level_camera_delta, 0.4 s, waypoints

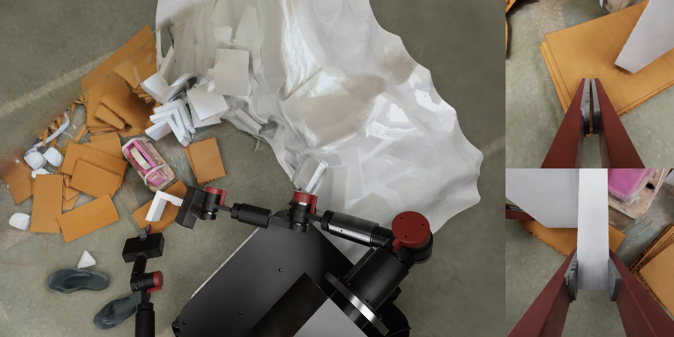R -275 1303 53, -47 86 18, 35 0 94, 20. L -427 1396 -50, -12 78 61, 98 0 18, 2. Camera 1433, 0 99 14, 100 0 0

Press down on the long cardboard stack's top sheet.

R500506500500500500488 L500500500500500500499
